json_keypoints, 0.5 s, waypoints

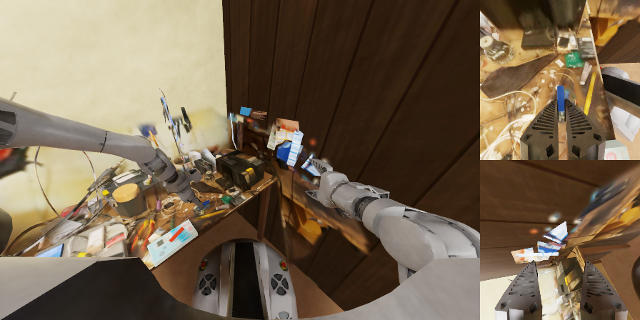R 187 -253 257, 94 0 -35, -35 1 -94, 119. L 254 226 20, 24 -29 -93, -77 -64 0, 17. Base. Camera -235 25 573, 87 0 -50, 0 -100 0
{"right": {"points": [74.8, -252.5, 298.7, 211.4, -253.5, 322.1, 163.5, -251.6, 192.2]}, "left": {"points": [225.4, 260.6, 131.8, 239.6, 214.2, 20.5, 268.0, 237.6, 20.4]}, "base": [0.0, 0.0, 0.000]}

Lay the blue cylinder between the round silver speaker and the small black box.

{"right": {"points": [74.8, -252.5, 298.7, 211.3, -253.5, 322.1, 163.4, -251.6, 192.2]}, "left": {"points": [226.2, 260.5, 146.9, 242.3, 216.3, 35.4, 266.6, 236.2, 35.5]}}
